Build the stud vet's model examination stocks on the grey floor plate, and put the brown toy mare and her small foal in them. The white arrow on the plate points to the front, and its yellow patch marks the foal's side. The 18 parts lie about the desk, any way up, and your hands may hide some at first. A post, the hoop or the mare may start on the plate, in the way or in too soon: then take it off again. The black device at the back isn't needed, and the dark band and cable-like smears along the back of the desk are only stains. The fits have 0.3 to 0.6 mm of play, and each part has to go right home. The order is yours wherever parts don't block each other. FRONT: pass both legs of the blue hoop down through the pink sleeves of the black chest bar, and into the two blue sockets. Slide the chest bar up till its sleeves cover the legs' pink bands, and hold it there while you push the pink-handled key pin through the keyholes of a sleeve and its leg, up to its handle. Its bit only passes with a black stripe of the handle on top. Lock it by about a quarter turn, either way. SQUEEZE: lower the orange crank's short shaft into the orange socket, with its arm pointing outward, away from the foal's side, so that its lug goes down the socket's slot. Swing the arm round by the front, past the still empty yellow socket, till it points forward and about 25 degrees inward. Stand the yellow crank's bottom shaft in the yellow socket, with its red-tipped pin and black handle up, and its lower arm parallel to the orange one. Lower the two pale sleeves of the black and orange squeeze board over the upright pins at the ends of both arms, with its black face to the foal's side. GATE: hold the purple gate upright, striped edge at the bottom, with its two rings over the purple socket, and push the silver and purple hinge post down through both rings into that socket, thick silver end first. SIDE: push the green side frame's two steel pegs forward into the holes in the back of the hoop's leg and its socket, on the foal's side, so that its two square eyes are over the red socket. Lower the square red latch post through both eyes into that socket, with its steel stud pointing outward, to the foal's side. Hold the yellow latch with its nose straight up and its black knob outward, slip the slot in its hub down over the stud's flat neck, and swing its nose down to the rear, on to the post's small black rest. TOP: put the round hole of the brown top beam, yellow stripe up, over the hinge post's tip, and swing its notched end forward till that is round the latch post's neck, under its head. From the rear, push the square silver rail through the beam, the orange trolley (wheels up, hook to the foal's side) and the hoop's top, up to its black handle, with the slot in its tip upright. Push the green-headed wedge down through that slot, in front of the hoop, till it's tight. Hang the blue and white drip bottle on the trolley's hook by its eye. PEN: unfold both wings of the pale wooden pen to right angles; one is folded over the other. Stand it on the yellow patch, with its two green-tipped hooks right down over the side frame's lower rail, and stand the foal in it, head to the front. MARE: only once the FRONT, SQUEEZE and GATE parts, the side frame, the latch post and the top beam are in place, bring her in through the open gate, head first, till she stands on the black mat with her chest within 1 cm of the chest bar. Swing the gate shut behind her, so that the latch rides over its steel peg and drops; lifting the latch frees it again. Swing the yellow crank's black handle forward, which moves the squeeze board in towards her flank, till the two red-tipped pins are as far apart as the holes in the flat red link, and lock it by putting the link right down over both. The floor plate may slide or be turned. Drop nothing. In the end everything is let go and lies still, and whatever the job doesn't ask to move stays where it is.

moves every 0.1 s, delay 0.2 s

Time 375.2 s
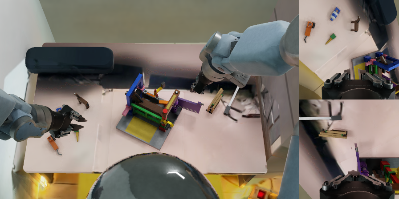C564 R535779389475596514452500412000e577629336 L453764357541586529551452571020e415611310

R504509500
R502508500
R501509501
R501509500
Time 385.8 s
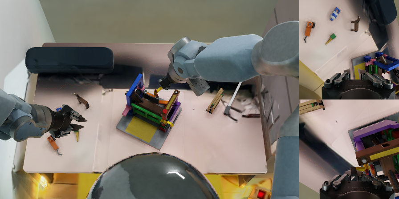C564 R512784400478594525425500434014e572644341 L453764357541586529551452571020e415611310

R498499501
R499499501
R499499501
hold
R499499501
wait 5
R498500502500494500490
R497501502500487500490
R497501503500485500490
R497501503500485500490
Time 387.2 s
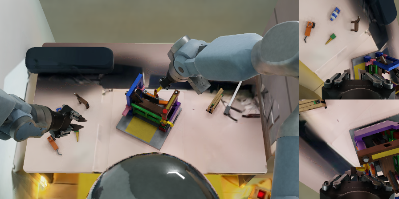C564 R511784400476594523431500427014e571644341 L453764357541586529551452571020e415611310

R496501503500485500490
R496501503500486500490
R496501502500486500490e498507501
R496501502500485500490e499508501
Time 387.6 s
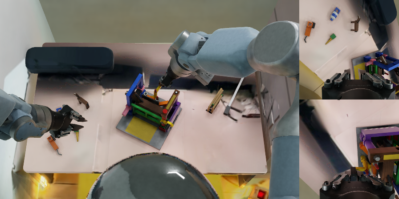C564 R510784402471594516451500413014e568645342 L453764357541586529551452571020e415611310

R496501502500486501490
R496501502500485501490
R495501501500485500490
R495501501500485500490
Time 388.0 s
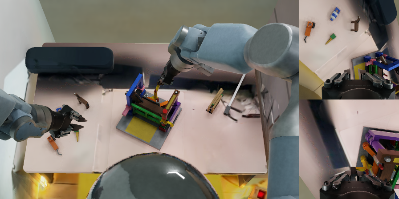C564 R508784402468594510469500405014e566647342 L453764357541586529551452571020e415611310

R497501501500491500490
Re502504500
Re504503500
hold
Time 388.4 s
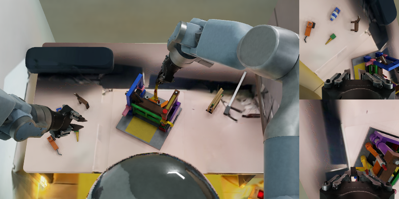C564 R507784403467594506483500402014e563648343 L453764357541586529551452571020e415611310

hold
hold
R502500499500506500490
R503500499500512500490
R502500499500507500490
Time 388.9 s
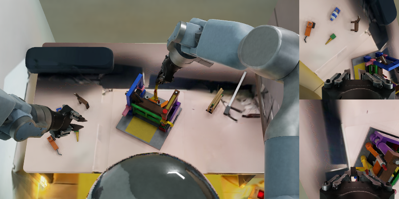C564 R507784403467594507479500402014e564649342 L453764357541586529551452571020e415611310

hold
hold
hold
R500500500500500500514
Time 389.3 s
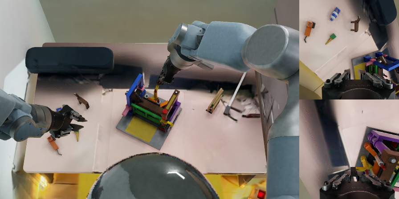C564 R508784403468594509472500404014e566648342 L453764357541586529551452571020e415611310

R500500500500500500512
R500500500500500500510
hold
hold
hold
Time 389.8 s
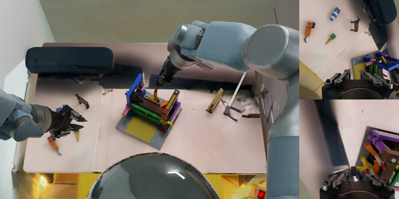C564 R508784403468594509473500404024e567647342 L453764357541586529551452571020e415611310

hold
R505487498
R510474496
R505473486500496499505
R498481473500492498506
R490492463500489497500
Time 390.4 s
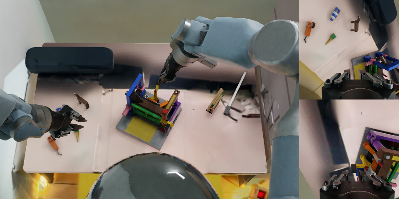C564 R510776401468594509474501403026e569642341 L453764357541586529551452571020e415611310

R489497463500489497500
R487500461499489497500
R492500476499493498500e503496498
R492500476499493498500e503498499
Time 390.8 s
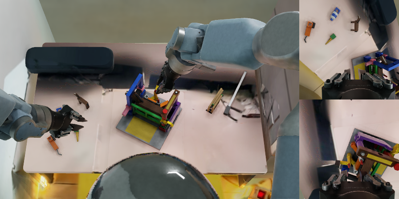C564 R506774387470595505489502401030e569634340 L453764357541586529551452571020e415611310

R489500470500491498500
R485499462499488498500
R484499462499488498500
R486500463500488498500
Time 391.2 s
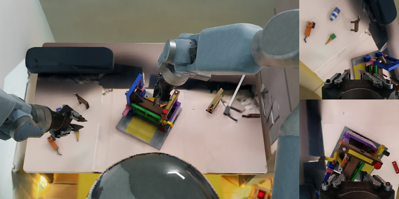C564 R502774376473596501501502400030e568632339 L453764357541586529551452571020e415611310

R486500462500488497500
R487504463499488497500e496502501
R487508465500488497500e497508503
R486511464499490498500
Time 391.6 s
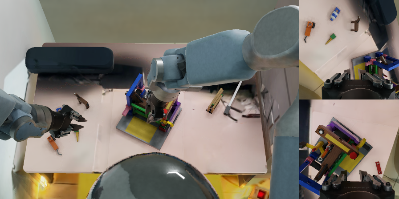C564 R497774363477597498519502402030e564630339 L453764357541586529551452571020e415611310

R487517466499490498500
R489522470499491498500
R492524473499492498500e497525506
R496516482499495499500e507524504
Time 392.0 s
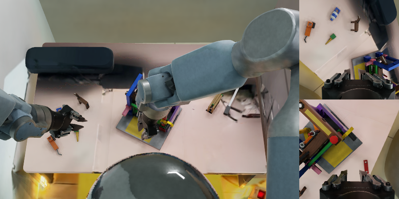C564 R493781350481598495532501405030e561634340 L453764357541586529551452571020e415611310

R495513485499497500500
R495513488500497499500
R495513487500497499500e501519503
R497511491500497499500e507519502
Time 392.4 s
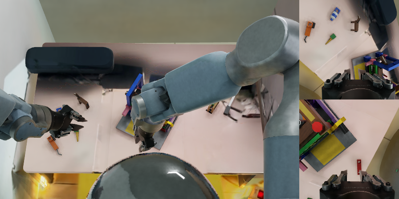C564 R491787344483598493538500407030e560641342 L453764357541586529551452571020e415611310

R497509492
R497507494499498500500
R499505495
R499505495e506512500
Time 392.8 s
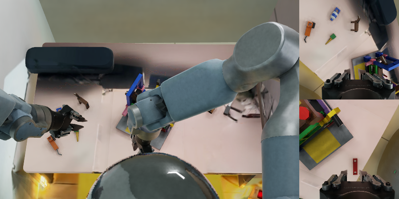C564 R490791341483598493541500409030e561647343 L453764357541586529551452571020e415611310

R500506495500499499500e508514500
R498506493499499500500
R498504496
R500502498
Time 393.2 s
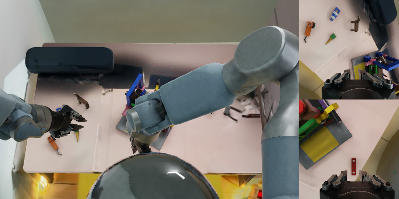C564 R489793339484598493543500410030e562650343 L453764357541586529551452571020e415611310

hold
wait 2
R498509498
R497516498
R498516498
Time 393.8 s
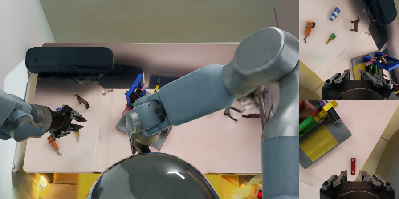C564 R489794339484598492543500410030e561652343 L453764357541586529551452571020e415611310

R500514500
R499512500e503515499
R500510499e505516499
R499507499
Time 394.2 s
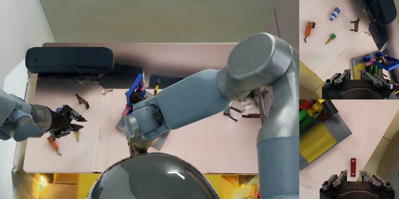C564 R488800338484598493543500410030e560657343 L453764357541586529551452571020e415611310

R499504500
R500504500
R499505500
R498506500e503510499
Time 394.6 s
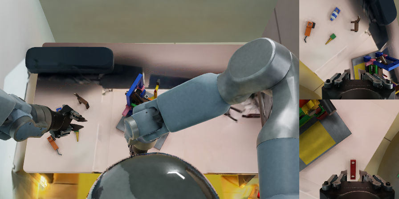C564 R488802338484598492543500410030e561661343 L453764357541586529551452571020e415611310

R499505500e505511499
R500504499
R500502501500500500470
R500500501500500500470
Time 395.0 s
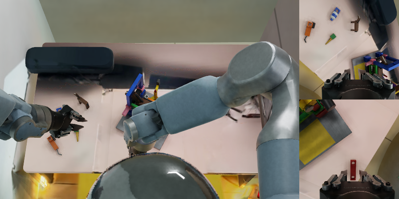C564 R487804337484598492543500410030e561663343 L453764357541586529551452571020e415611310

R500500500500500500481
R500500500500500500487
R500500500500500500487
R500500500500500500487
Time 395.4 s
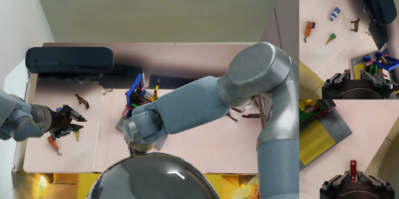C564 R488804338484598492543500410014e562662342 L453764357541586529551452571020e415611310

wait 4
R500485500
R500471500
R501463507500506500490
R504465512500512500490
R506466517501516501490
R507465519500518501490e514471496
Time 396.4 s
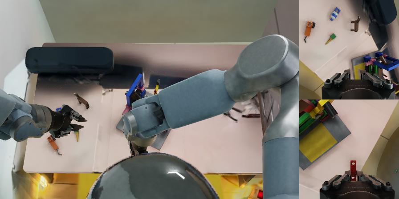C564 R489792340484599493535499406014e566655342 L453764357541586529551452571020e415611310

R507467519500519500490e508467497
R509469524502518499490
R510476519500518500490
R507481520500518501490e505480496
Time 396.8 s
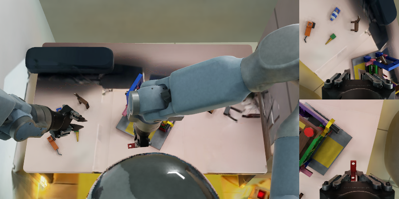C564 R491779348483599498508500400014e572646341 L453764357541586529551452571020e415611310

R507489520501518500490e496479498
R510494523502518498490
R511499520500519499490
R509500521500519500490e495490500
